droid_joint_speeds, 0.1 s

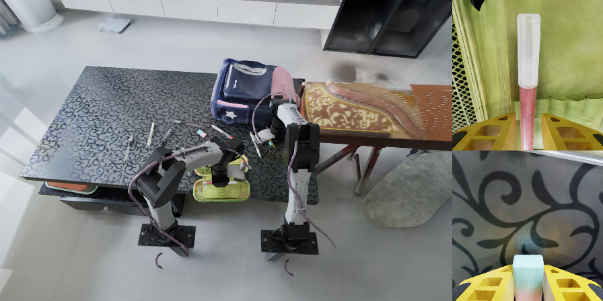R joints 5 132 105 -64 0 -113, 437 -192 13, -2 0 -100, 88 48 -2, 19. L joints -42 99 63 -56 0 45, 218 40 40, -2 2 -100, -100 -8 2, 17. Camera -175 -9 936, 52 3 -86, 5 -100 -1

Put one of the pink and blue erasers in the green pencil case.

[0.00, 0.00, 0.00, 0.00, 0.00, 0.02, 1.00, 0.01, -0.13, 0.10, 0.00, 0.01, 0.01, 0.72]
